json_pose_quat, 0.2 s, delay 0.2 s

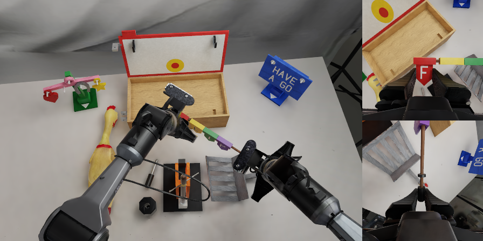R 276 -219 164, 29 -18 -94, 72 -61 34, 15. L 436 15 167, 38 -24 -89, -64 -77 -7, 35. Camera 94 30 899, 43 -4 -90, -9 -100 0
{"right": {"position": [0.276, -0.219, 0.164], "rotation": [0.147, 0.891, 0.419, 0.094], "gripper": 0.015}, "left": {"position": [0.436, 0.015, 0.167], "rotation": [0.048, 0.912, -0.338, 0.228], "gripper": 0.035}}

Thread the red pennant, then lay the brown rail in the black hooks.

{"right": {"position": [0.273, -0.223, 0.162], "rotation": [0.151, 0.892, 0.417, 0.086], "gripper": 0.000}, "left": {"position": [0.458, 0.039, 0.165], "rotation": [0.058, 0.910, -0.340, 0.231], "gripper": 0.000}}
